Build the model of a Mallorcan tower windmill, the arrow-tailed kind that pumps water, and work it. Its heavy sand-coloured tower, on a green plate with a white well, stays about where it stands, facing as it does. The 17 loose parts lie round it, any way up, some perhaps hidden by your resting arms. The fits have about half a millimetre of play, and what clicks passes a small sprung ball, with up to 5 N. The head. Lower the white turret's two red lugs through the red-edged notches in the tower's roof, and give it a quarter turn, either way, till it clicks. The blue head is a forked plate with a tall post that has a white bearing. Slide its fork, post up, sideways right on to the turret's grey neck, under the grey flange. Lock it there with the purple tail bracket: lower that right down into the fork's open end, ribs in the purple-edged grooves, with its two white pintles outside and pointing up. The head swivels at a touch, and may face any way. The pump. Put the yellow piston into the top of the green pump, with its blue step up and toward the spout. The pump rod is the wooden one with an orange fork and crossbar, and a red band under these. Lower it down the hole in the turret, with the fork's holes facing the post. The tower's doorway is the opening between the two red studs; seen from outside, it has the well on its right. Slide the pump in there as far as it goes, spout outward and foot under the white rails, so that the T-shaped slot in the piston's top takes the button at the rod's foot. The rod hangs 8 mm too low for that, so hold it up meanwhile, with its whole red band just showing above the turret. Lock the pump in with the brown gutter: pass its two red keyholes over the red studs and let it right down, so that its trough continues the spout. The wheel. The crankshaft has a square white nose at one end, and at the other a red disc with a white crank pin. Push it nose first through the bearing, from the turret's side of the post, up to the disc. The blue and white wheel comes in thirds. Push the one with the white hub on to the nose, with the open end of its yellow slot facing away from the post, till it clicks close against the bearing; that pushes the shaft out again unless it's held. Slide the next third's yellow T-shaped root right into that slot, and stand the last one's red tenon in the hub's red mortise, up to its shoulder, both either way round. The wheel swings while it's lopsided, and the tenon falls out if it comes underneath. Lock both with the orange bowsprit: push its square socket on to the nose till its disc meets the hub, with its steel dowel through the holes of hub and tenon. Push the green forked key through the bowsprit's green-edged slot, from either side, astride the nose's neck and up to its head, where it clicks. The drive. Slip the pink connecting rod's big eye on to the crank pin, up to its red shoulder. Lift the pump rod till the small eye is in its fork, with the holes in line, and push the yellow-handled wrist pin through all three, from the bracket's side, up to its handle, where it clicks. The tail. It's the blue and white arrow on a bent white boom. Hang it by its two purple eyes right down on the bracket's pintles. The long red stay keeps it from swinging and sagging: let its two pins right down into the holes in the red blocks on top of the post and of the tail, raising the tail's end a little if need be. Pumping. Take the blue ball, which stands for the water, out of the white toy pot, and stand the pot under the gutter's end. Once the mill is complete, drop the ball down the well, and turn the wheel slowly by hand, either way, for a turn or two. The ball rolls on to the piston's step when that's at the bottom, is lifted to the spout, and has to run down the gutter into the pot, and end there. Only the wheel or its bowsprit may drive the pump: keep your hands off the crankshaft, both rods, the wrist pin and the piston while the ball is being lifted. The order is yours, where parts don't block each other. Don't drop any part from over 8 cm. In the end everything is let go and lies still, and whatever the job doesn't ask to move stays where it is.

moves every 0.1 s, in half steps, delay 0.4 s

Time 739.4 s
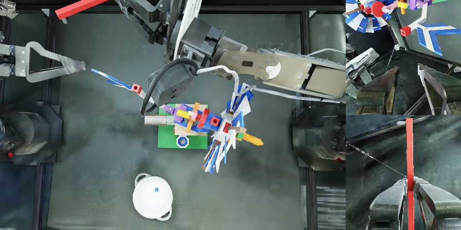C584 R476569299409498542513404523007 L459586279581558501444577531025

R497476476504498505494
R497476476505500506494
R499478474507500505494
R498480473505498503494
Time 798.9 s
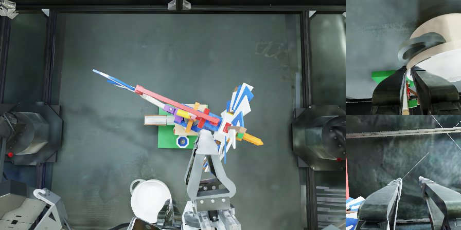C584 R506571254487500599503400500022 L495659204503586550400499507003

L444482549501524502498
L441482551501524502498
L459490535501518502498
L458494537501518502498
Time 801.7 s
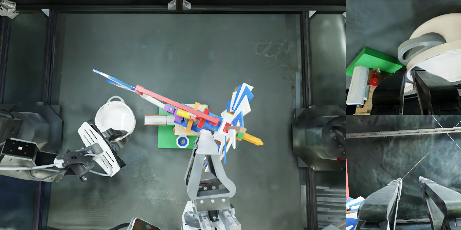C584 R506571254487500599503400500022 L463659252540586531436502577003

L506516498502502506498
L506518498502502506498
L504518499502502506498
L503518497502502506498
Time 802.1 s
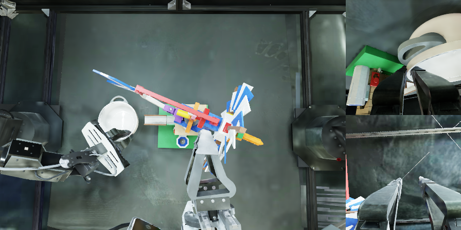C584 R506571254487500599503400500022 L465659251540586531436502577003

L502512499
L503506497
hold
hold
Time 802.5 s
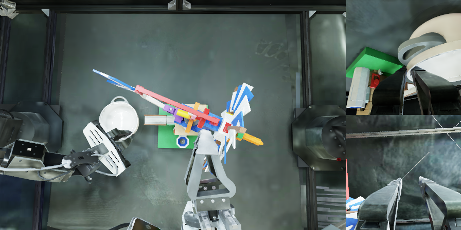C584 R506571254487500599503400500022 L465660251539587531436501577003

hold
hold
L516502500
L533502501503504500498
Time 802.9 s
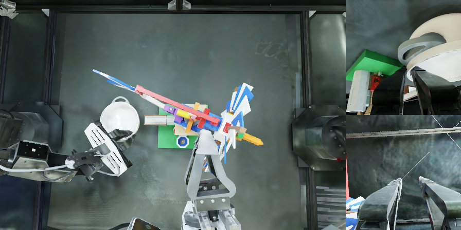C584 R506571254487500599503400500022 L466661251538587532437500577003

L542504503
L539504506
L528504505
L524502506502500499498
L521500503
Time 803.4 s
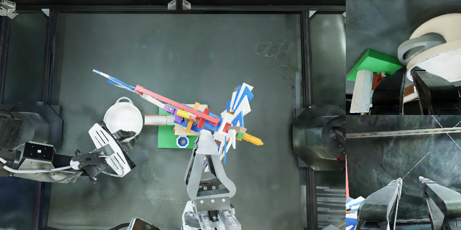C584 R506571254487500599503400500022 L469662251538587532438499578003

L520500504
L520500504500500500498
L515498505
L510504505
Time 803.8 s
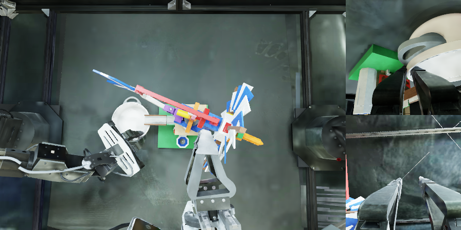C584 R506571254487500599503400500022 L475663251539586532439498579003

L505510503
L503508503
L500504506
L500500506
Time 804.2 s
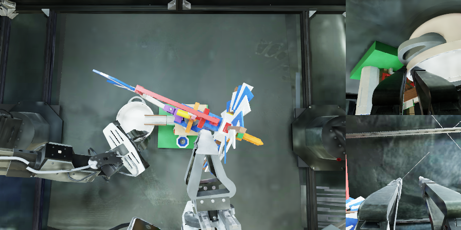C584 R506571254487500599503400500022 L477663251539586532440497580003

L498498504
L498500504
L498500504
L498500504
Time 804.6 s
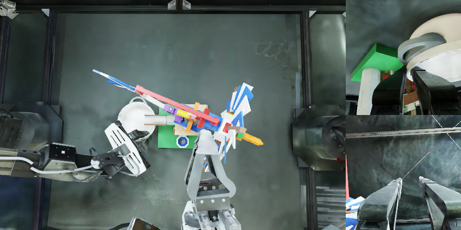C584 R506571254487500599503400500022 L478664251539586532440497580003

L498502504
hold
hold
hold
L498500501501500502516
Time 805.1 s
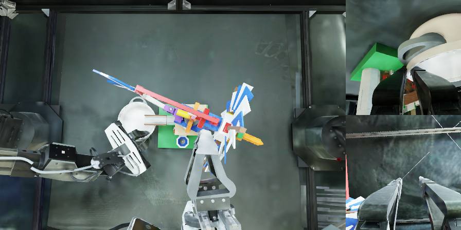C584 R506571254487500599503400500022 L478664251539586532440498580003

L497500503501500502516
L499500498500502500511
hold
hold
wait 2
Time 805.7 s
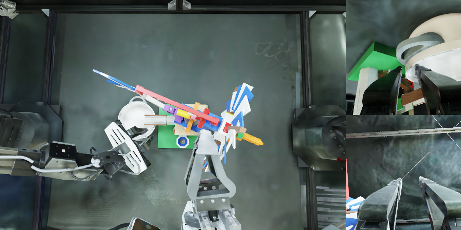C584 R506571254487500599503400500022 L478664252539586533439498579017

L492488494
L487474488
L480456480
L475446474
L482462479
L492480488
L500494494
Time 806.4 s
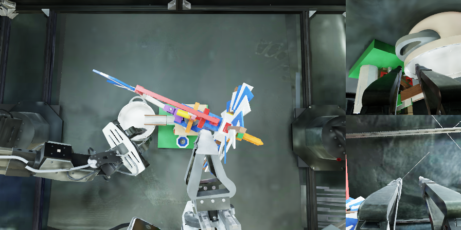C584 R506571254487500599503400500022 L476660251539586533439498579017

L502496496
L502496496
L502496496
L503498497
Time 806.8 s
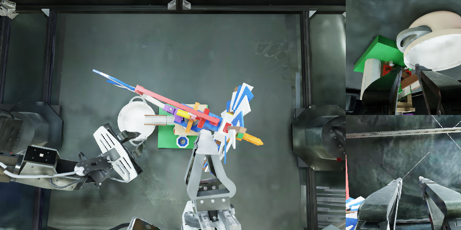C584 R506571254487500599503400500022 L474656249539586532439498579017

hold
L503498497
L505496496
L503496497
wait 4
R500500500498500501505
R498500501498500501505
hold
hold
hold
